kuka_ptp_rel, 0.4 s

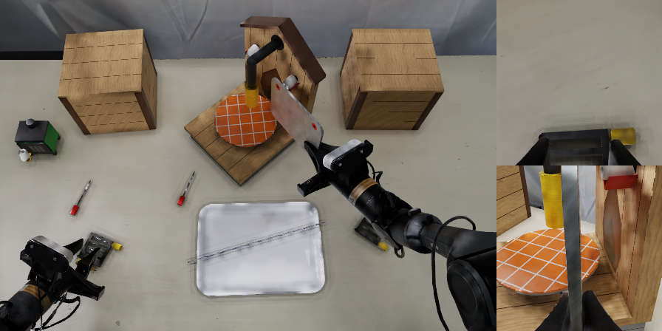R joints 16 104 -34 -24 -53 14, 394 -113 153, 80 55 -23, 56 -83 0, 4. L joints 60 88 -7 92 -53 -10, 217 327 60, 75 -29 -59, -43 -90 -11, 29. Camera 4 6 852, 45 0 -89, 0 -100 -1

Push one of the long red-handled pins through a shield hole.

R: PTP_REL {A1 0.02, A2 0.02, A3 0.05, A4 0.04, A5 -0.02, A6 -0.04}
R: GRIP(0.0)
L: PTP_REL {A1 -0.24, A2 16.31, A3 -12.81, A4 -6.59, A5 -4.85, A6 0.59}
L: GRIP(30.3)
